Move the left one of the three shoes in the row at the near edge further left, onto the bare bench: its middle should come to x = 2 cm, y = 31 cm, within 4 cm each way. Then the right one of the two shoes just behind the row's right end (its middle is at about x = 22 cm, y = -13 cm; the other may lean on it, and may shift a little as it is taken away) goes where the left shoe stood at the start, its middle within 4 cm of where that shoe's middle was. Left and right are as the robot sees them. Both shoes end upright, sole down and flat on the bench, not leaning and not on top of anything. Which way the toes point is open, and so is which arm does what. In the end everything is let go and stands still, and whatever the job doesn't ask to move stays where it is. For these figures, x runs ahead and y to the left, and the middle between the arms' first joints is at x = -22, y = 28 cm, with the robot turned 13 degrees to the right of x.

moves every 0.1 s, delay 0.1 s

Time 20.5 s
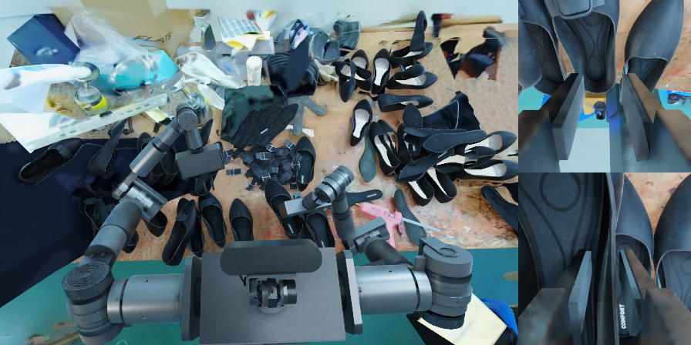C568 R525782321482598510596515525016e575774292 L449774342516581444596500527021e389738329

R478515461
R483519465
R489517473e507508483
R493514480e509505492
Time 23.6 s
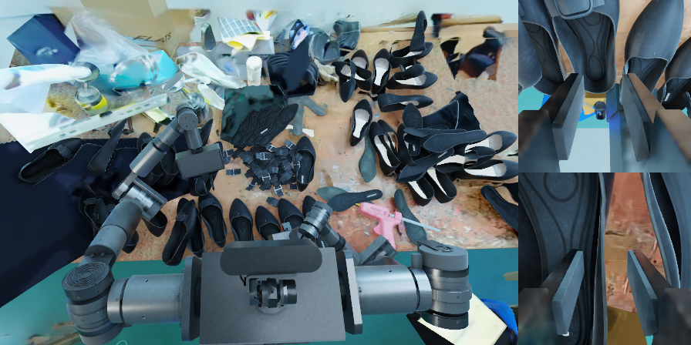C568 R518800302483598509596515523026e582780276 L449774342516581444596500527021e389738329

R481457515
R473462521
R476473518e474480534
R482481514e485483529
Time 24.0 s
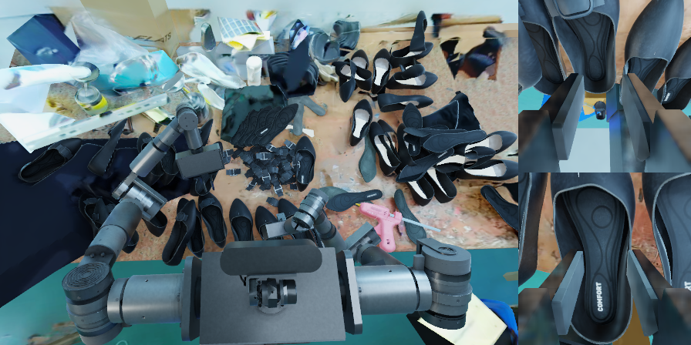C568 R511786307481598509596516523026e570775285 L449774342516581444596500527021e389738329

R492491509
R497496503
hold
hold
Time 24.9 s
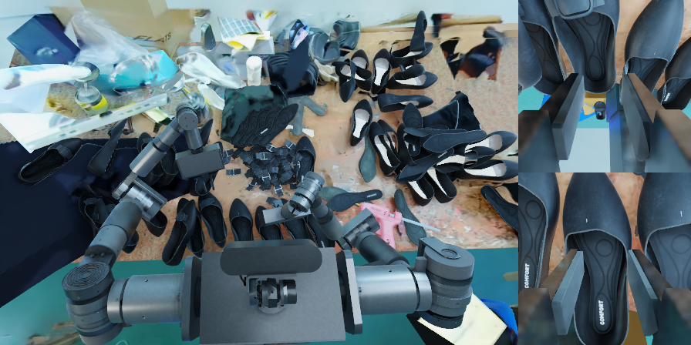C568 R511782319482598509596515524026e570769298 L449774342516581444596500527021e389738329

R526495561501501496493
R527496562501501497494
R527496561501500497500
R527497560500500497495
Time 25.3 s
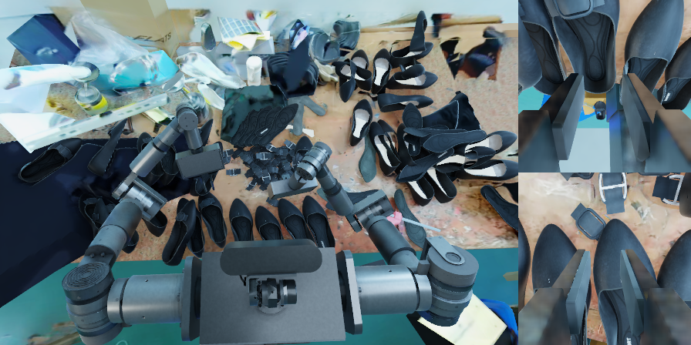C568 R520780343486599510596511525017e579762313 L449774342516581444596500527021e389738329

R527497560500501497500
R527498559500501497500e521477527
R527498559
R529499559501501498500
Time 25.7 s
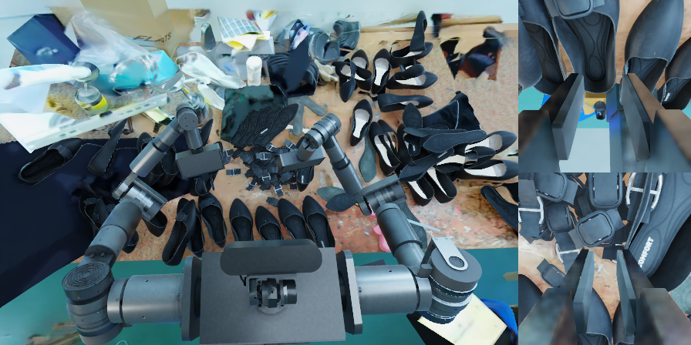C568 R529780367490599509596508525013e587754324 L449774342516581444596500527021e389738329

R529501558500501497500
R529502558500500497494
R528503558500500497494e498477516
R528504557e493475516
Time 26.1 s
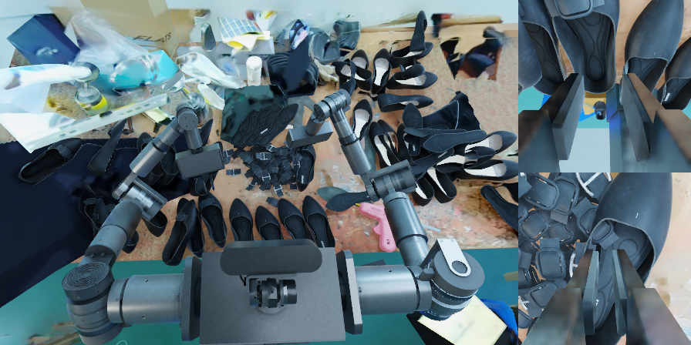C568 R540781392493599510596504526007e591743333 L449774342516581444596500527021e389738329

R525504554499501499500
R524511549500501498495
R521516545500500497495
R513526531
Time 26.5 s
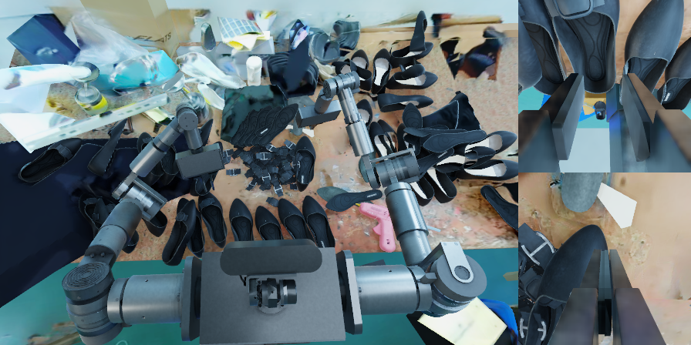C568 R553787418499599511597498525000e587732339 L449774342516581444596500527021e389738329

R498532516
R499529508
R496521502
R498510501
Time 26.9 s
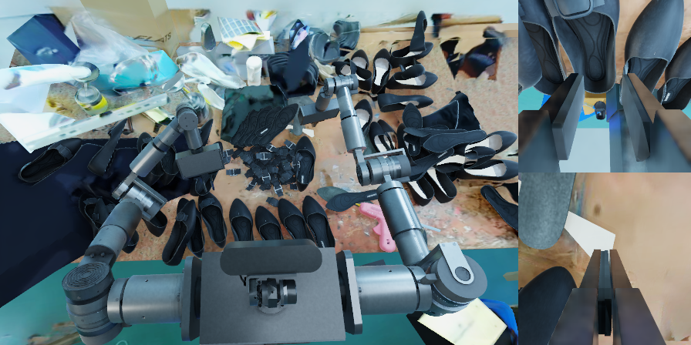C568 R553797423498599510597500525000e580728340 L449774342516581444596500527021e389738329

R499502500
hold
hold
hold
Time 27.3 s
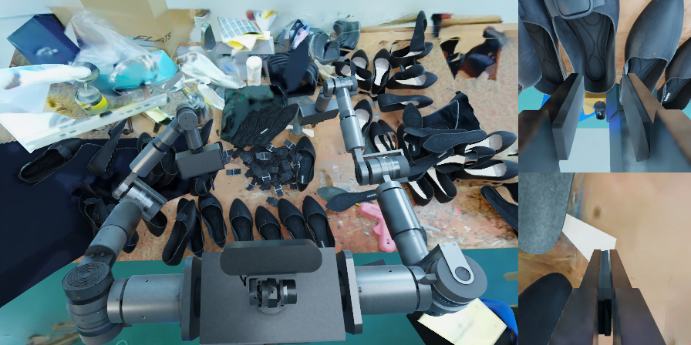C568 R553799423497599510597500525000e579727340 L449774342516581444596500527021e389738329

hold
R498508500
R497516501
R497520500
R496520499
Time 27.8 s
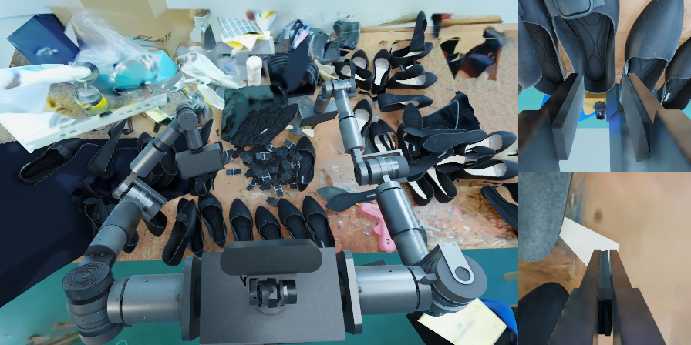C568 R552803424498599510597500525000e578727340 L449774342516581444596500527021e389738329

R496516499
R497511499
R498508500
R499507500
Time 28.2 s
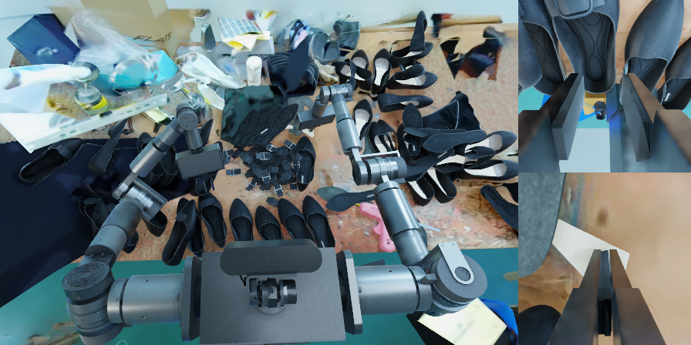C568 R551809424498599511597500525000e577726340 L449774342516581444596500527021e389738329

R498506499
R498506499
R499504500
hold
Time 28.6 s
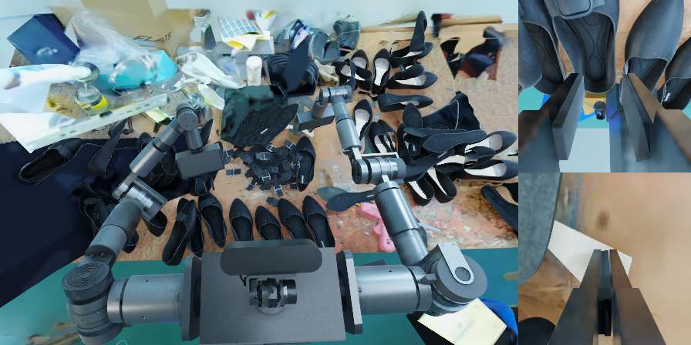C568 R551811424497599511597500525000e577725340 L449774342516581444596500527021e389738329

hold
hold
hold
R500502499
R500503498
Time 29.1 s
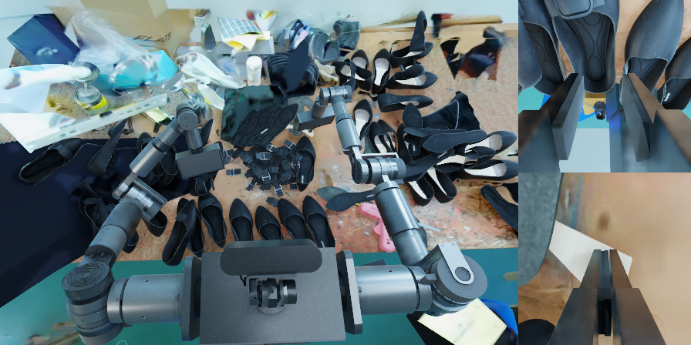C568 R551811424497599511597500525000e577725340 L449774342516581444596500527021e389738329

R499503499
R499502499
R500500500500500500500
R500500500
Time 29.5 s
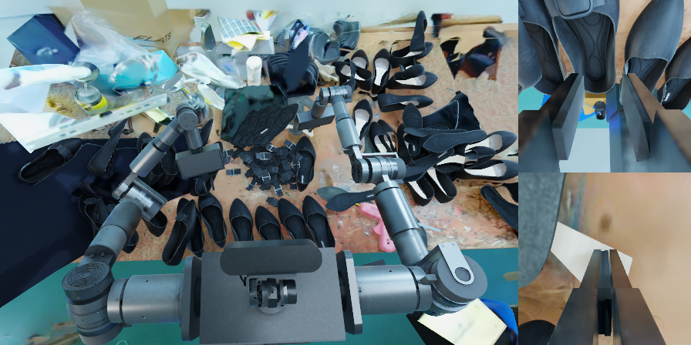C568 R551811424497599511597500525000e576724340 L449774342516581444596500527021e389738329

R500497501
R499497501
hold
hold
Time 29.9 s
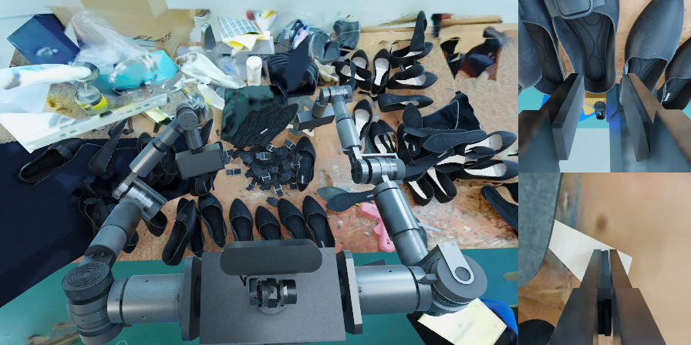C568 R551810424497599511597500525000e576725340 L449774342516581444596500527021e389738329

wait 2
R500500499
R501501498
R501502498
R500503498
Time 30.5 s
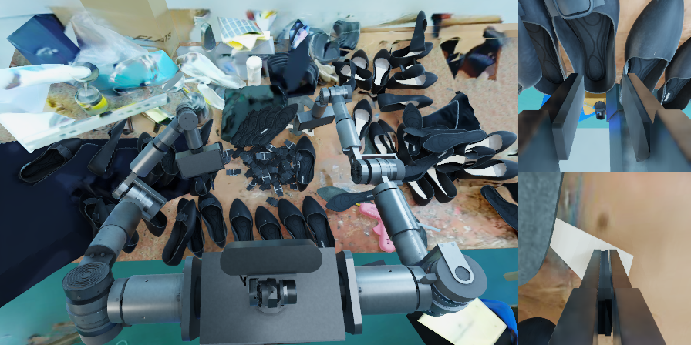C568 R551811424497599511597500525000e576725339 L449774342516581444596500527021e389738329

R500502498
R501501497
R502501496
R502501496
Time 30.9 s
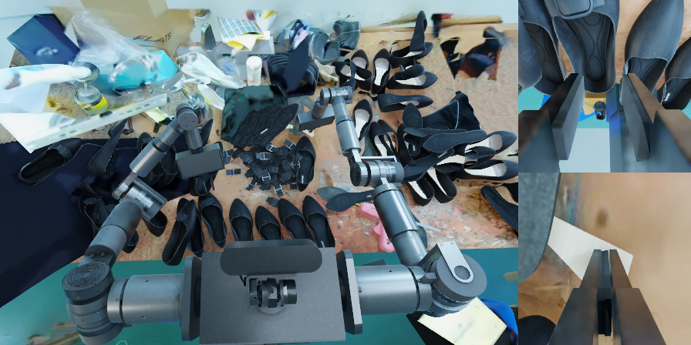C568 R551811424497599511597500525000e576728338 L449774342516581444596500527021e389738329

R503502494
R504502494
R504502493
R504501492
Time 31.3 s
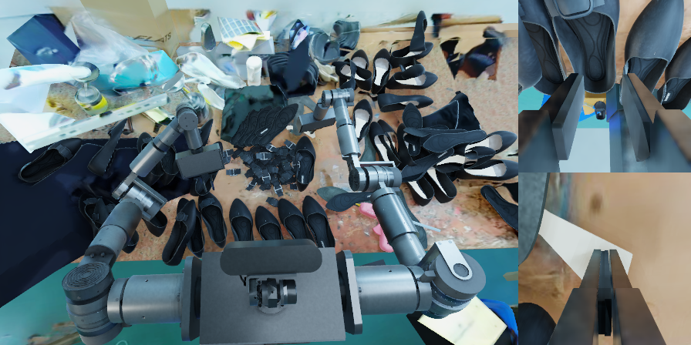C568 R553811422497599511597500525000e576733336 L449774342516581444596500527021e389738329

R504502491
R504502491
R504502494
R503502495
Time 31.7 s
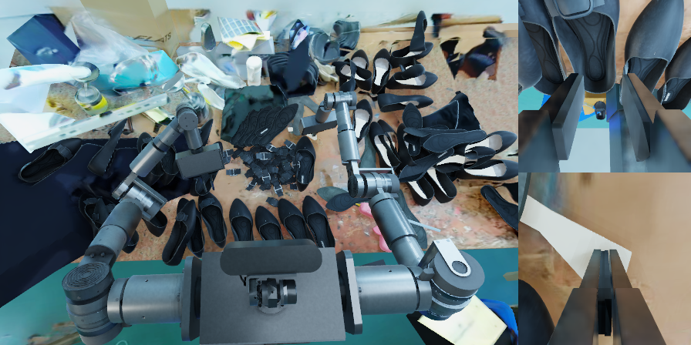C568 R555811419497599511597500525000e576738333 L449774342516581444596500527021e389738329

R504501494
R504501494
R502502496
R501501496
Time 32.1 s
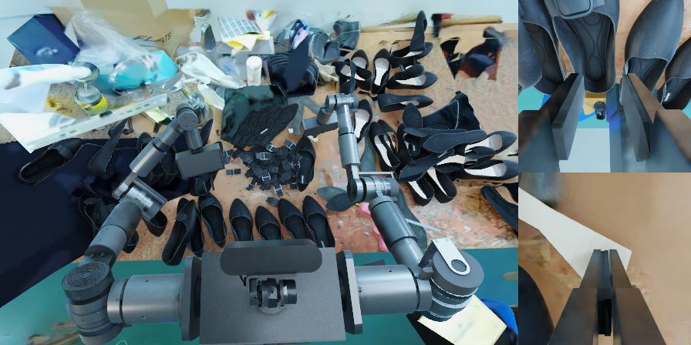C568 R555811417497599512597500525000e576741331 L449774342516581444596500527021e389738329

R502501496
R503501496
R503501496
R502501496
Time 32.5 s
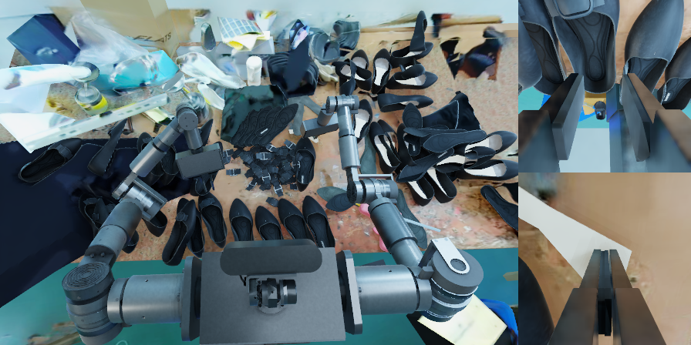C568 R556811416497599512597500525000e576743329 L449774342516581444596500527021e389738329

R502501497
R502501497
R502500497
R502501496
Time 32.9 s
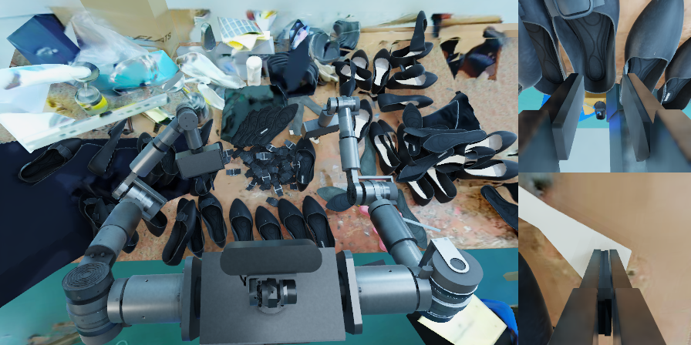C568 R557811414497599512597500525000e576744328 L449774342516581444596500527021e389738329

R502501497
R502501497
R502501497
R502501497
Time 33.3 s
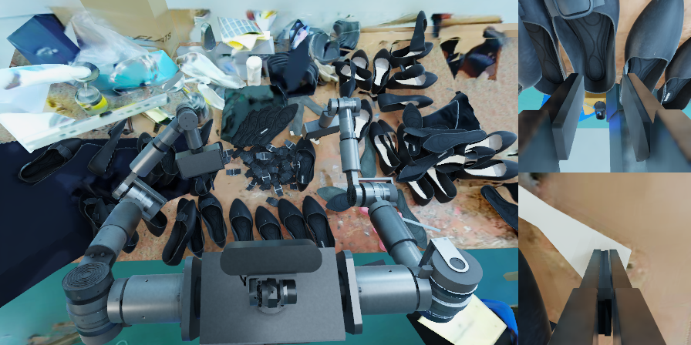C568 R557811413497599512597500525000e577746327 L449774342516581444596500527021e389738329

R501500498
R502501497
R502501497
R502501497
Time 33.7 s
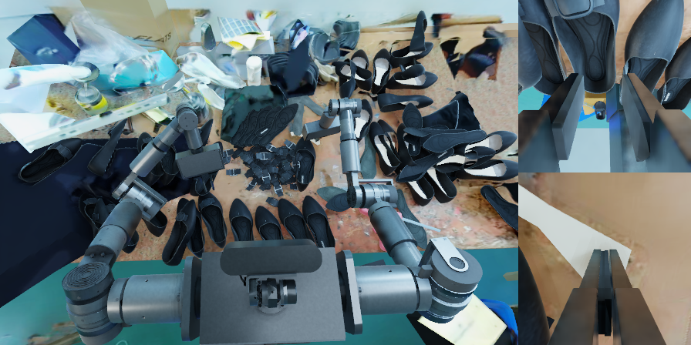C568 R558811413497599512597500525000e577747327 L449774342516581444596500527021e389738329

R501501498
hold
hold
hold
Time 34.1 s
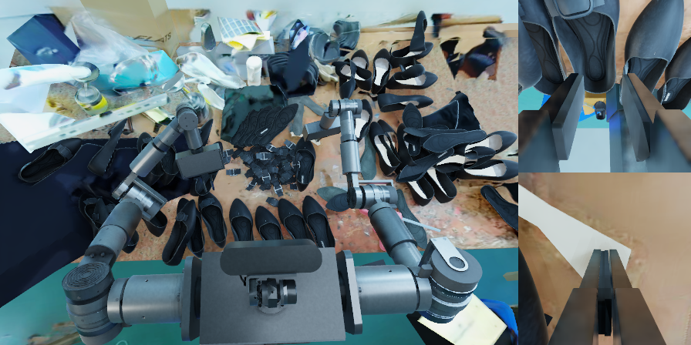C568 R558811412497599512597500525000e577747326 L449774342516581444596500527021e389738329

R501491499
R501481499
R502470500
R502464499
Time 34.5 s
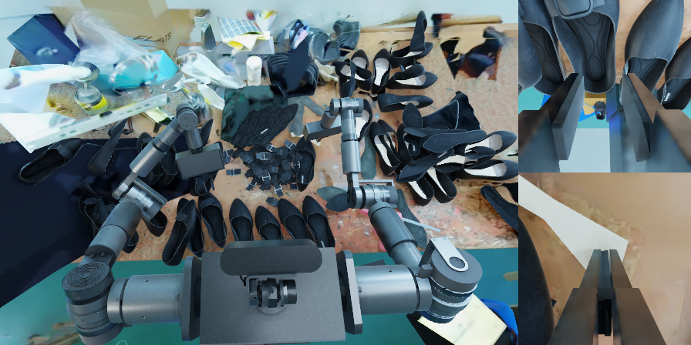C568 R559807411497599510597500525000e577747326 L449774342516581444596500527021e389738329

R507460495501500500514
R512459491501500500509
R516463489501500500509
R516467488501500500507
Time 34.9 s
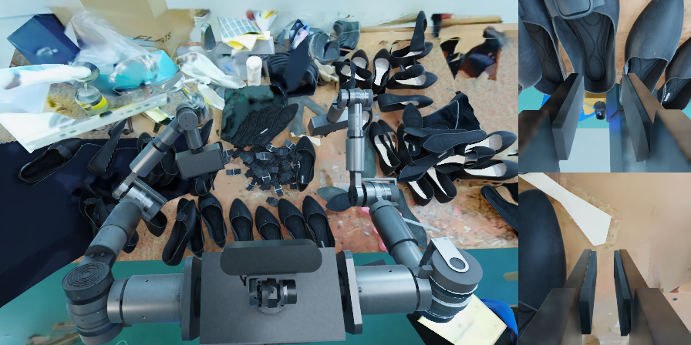C568 R562791407497599510597500526011e578746328 L449774342516581444596500527021e389738329

R513476491501501500506
R509484494
R505492497
R502497500
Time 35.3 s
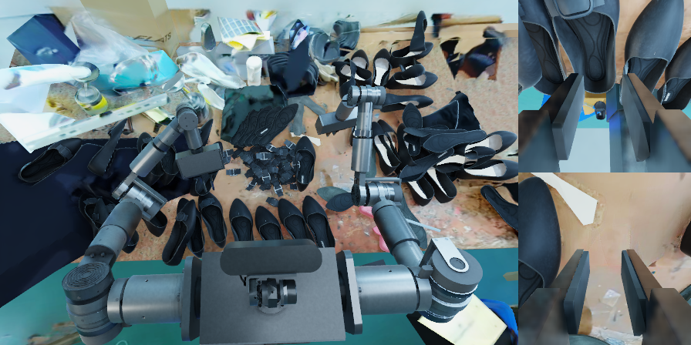C568 R567782404497599511597500525019e580746328 L449774342516581444596500527021e389738329

hold
hold
hold
hold
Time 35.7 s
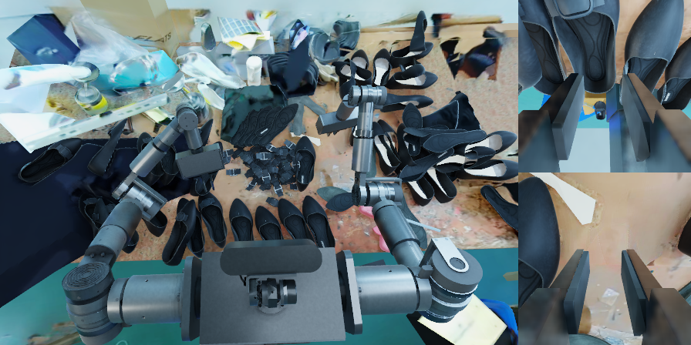C568 R567781404497599511597500525019e581746328 L449774342516581444596500527021e389738329

hold
hold
hold
hold
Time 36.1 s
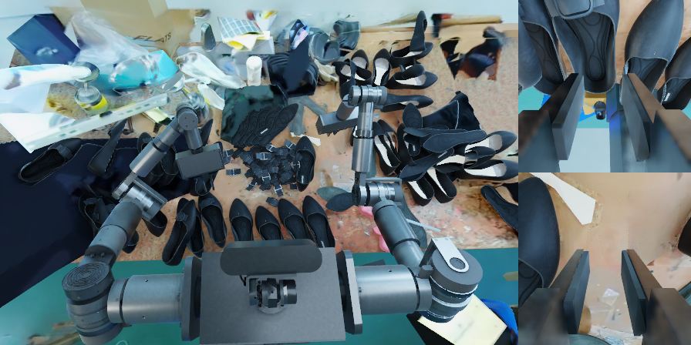C568 R567781404497599511597500525019e581746328 L449774342516581444596500527021e389738329

hold
hold
hold
hold
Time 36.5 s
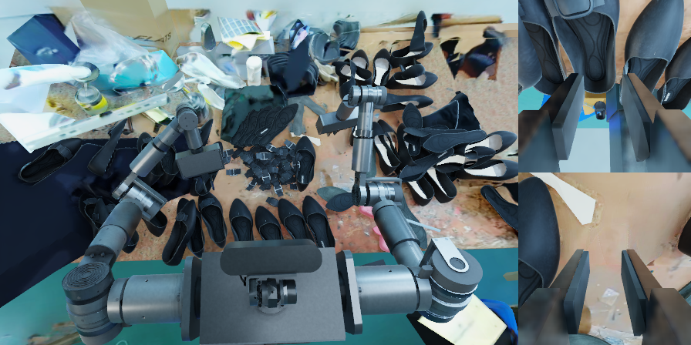C568 R567781404497599511597500525019e581746328 L449774342516581444596500527021e389738329

done
